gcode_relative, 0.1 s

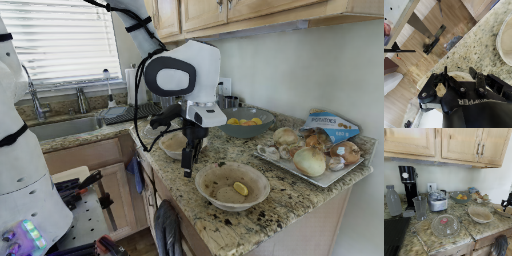R 384 -62 84, -9 11 -99, 77 64 0, 70. Camera 118 -486 410, 51 78 -37, 83 -56 -5

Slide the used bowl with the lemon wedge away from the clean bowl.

G91 G1 X-0.2 Y0.3 Z-4.2 A0.0 B0.0 C0.0 S70.2
